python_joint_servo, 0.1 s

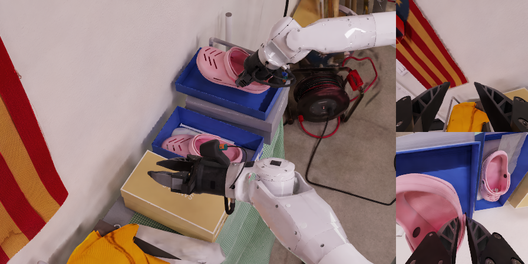R joints 30 -67 -35 -63 -13 -39 45, 651 -144 403, 51 3 -86, 9 99 9, 13. L joints -53 -40 50 -101 -102 18 44, 636 305 561, 97 21 -14, 11 -85 -52, 59. Camera 285 773 1469, 28 -53 -80, -88 -47 0
right.servo_j([0.524, -1.177, -0.607, -1.101, -0.230, -0.676, 0.779])
right.gripper.move(0.013)
left.servo_j([-0.927, -0.703, 0.877, -1.763, -1.778, 0.320, 0.762])
left.gripper.move(0.059)

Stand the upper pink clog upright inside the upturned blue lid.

right.servo_j([0.492, -1.165, -0.621, -1.130, -0.265, -0.634, 0.750])
right.gripper.move(0.000)
left.servo_j([-0.887, -0.769, 0.817, -1.763, -1.929, 0.348, 0.819])
left.gripper.move(0.054)
